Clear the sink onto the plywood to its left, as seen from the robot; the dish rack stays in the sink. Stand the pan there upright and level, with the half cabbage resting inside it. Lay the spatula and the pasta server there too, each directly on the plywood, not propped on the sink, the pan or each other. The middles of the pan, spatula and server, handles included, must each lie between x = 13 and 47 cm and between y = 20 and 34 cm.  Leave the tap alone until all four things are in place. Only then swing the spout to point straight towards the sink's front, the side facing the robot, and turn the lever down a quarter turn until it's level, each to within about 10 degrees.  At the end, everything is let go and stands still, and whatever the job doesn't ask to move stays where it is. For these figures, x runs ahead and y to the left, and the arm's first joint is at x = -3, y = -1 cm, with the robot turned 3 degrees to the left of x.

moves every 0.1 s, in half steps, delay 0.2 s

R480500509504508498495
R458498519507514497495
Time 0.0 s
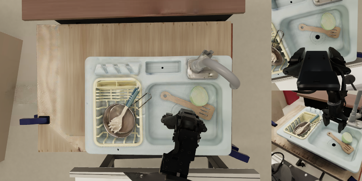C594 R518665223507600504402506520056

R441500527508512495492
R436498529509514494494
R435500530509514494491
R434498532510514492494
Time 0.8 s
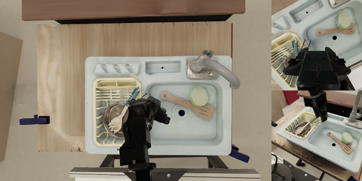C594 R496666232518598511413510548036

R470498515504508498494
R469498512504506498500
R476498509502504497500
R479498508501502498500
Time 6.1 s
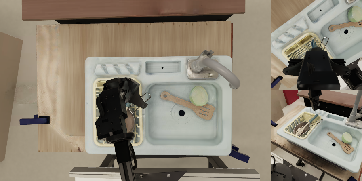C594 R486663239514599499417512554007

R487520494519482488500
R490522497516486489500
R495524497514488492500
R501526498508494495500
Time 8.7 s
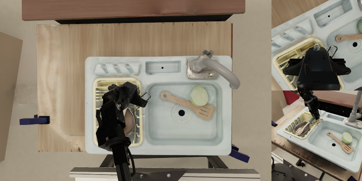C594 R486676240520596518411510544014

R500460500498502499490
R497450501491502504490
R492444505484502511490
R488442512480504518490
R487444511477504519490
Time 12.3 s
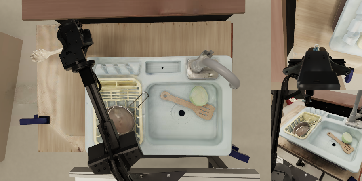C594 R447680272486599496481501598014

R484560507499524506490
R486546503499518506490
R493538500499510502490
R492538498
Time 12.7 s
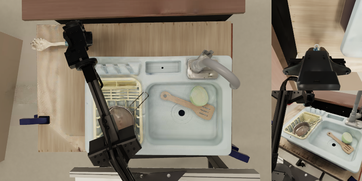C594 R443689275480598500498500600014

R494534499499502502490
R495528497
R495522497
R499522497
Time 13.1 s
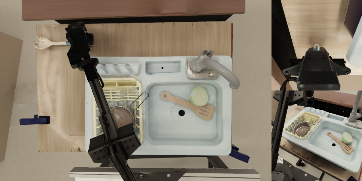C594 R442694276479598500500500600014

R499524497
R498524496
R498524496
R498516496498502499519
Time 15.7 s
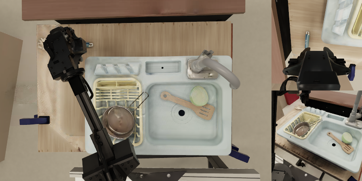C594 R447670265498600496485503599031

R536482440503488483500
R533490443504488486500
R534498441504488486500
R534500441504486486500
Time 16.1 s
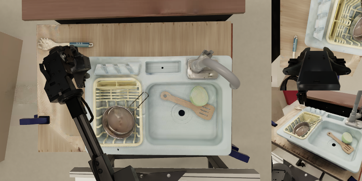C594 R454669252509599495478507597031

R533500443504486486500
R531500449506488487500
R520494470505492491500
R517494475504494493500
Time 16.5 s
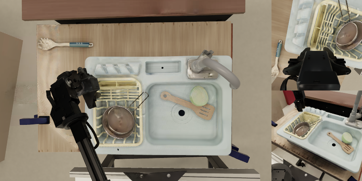C594 R461672240519598496469510595031

R516496477504494493500
R517496475504494493500
R515494483506494494500
R511492490505496496500
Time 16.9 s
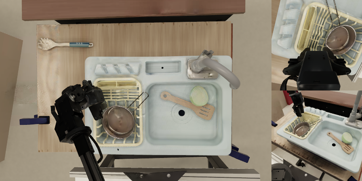C594 R463674234524597497466512593031

R509492494
R509492494505498496500
R509490494505498496500
R507490492505496496500
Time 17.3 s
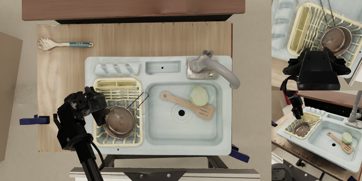C594 R465675231526596497464512592031

R509490494507498497500
R507492497
R503490502
R503488507
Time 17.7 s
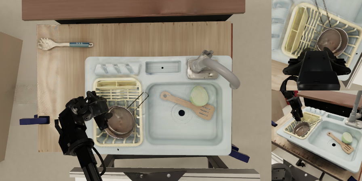C594 R466676228528596498463513592031

R502486508
R503488507
R502486508
R501490505
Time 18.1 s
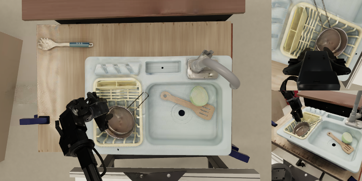C594 R467676228528596499463512592031

R501494503
hold
hold
hold
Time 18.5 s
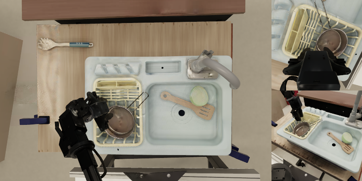C594 R467675229528596500463511592031

hold
R511520502
R517540503
R521550501
R522554499
R519540500
R516530496
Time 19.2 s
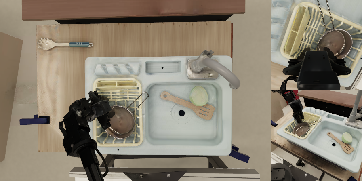C594 R468682230527596503460508591031

R508516498498502499469
R505510496498502499469
R504506498500500500482
R504506498498500499494
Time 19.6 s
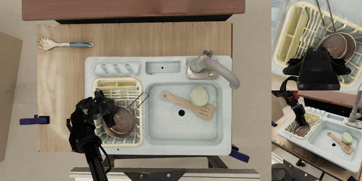C594 R469685229528596502461509592007

R504506498498500499494
R503504499497500501494
R498478499
R491452499
R486430503489500510494
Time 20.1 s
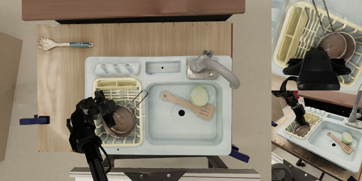C594 R470685229528596502461510592007

R481412505482500522494
R486440508490502520494
R497474510499502509494
R496492502
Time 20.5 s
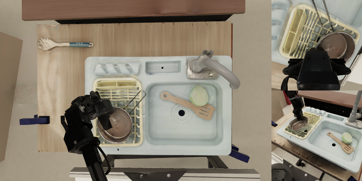C594 R468672229522597493460515590007

R495492501
R495492501
R495492501
R497494501
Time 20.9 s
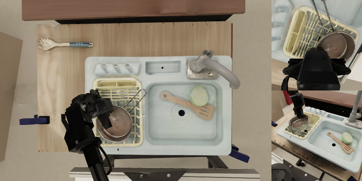C594 R468672229521597493460515590007

hold
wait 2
R476490504499492502494
R453484509499484502494
R435482510496478502494
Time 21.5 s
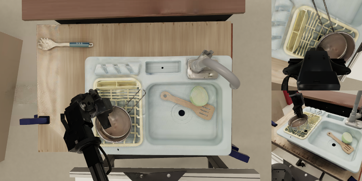C594 R467670230520598492459515590007

R429486506495474501494
R428488507495476501494
R430488507495476501494
R428494507496476502494
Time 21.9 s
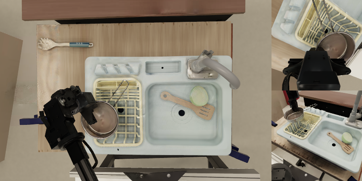C594 R456665232519598493447516583007

R426500506496476502494
R429518506495476501494
R432534503495476501494
R440548503493476500494
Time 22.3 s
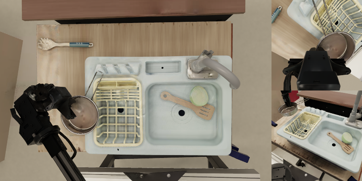C594 R443664235518598494434517573007

R445556502493476500494
R451560500495476501494
R453562500495476501494
R453562500493478503494
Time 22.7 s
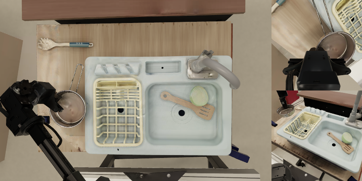C594 R434673235519598492423520561007

R452566501495478504494
R458564500496478502494
R465556500497480501494
R473544498499486502494
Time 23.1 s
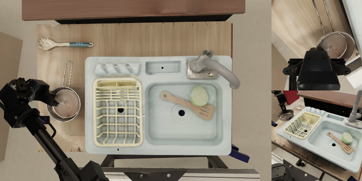C594 R426684236518598490415521548007

R482538499499492502494
R490534497
R490532497
R493526496
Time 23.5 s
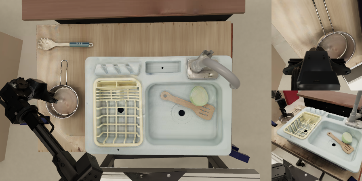C594 R424691236518598490412521542007

R493522496
R494520494
R494520494
R497524493
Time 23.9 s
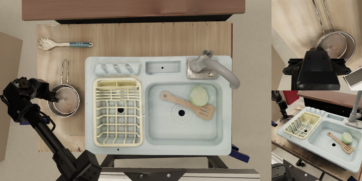C594 R423694237518598490411520542007

R500524493
R498516492500498500519
R498512492500498500519
R497510493500500500515
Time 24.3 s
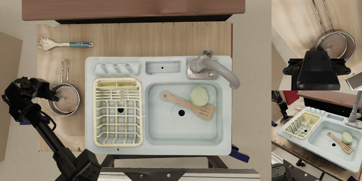C594 R423696237517598491411519542010

R497510493
R498510492
R497508493
R497506493
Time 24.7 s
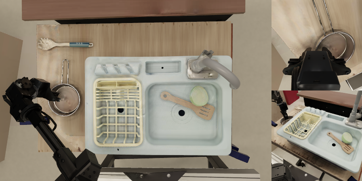C594 R423697237517598492411519542025

R499504497
hold
hold
hold
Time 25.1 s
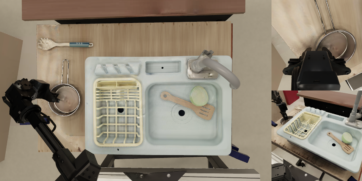C594 R422697236517598492411519541025

hold
R504472500
R508446502
R526434504502494501500
R546434505505488503500
R560442501505486503500
R565448505505488503500
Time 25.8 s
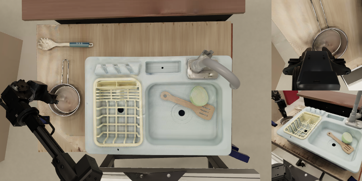C594 R425688234517598492409519536025

R569450509505490503506
R570452508505490503506
R573458507505488503506
R575460508506488501500
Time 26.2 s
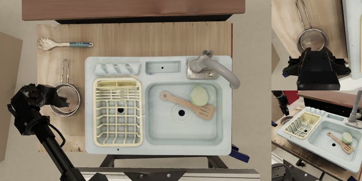C594 R437680233514599494405515528030

R577466507506490501500
R579472506506488501500
R583476506506488501500
R583482506506490501500
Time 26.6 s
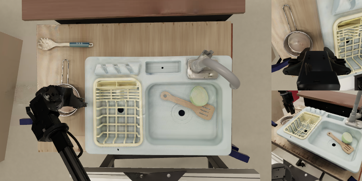C594 R451675234512599497402513518033

R583486506506490501506
R581490505506488501506
R584492504506490501506
R583494502506490501500
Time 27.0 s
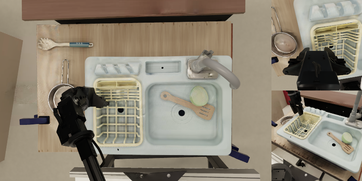C594 R466673234509600501401509509038

R583494502504490500500
R583494502504490500500
R582492503506490501505
R583494502505490503505
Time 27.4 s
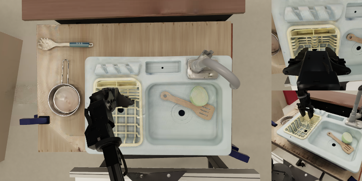C594 R481673235508600504400508499040

R583496502505490503505
R582500500505492503500
R581502498503492502500
R581502498503492502500
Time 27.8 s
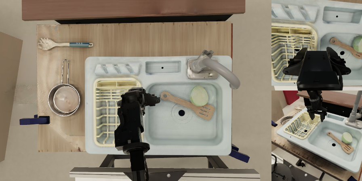C594 R497673235506600507401507489047

R580504499503492502500
R580504499505492503500
R581510498505492503506
R577512497503494502506
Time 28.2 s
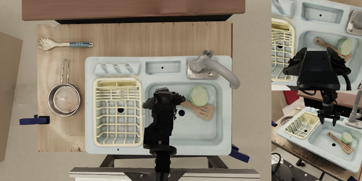C594 R511674236503599510402505479047

R550510498
R543508498500498500500
R542508500502494501500
R543508503502496501500
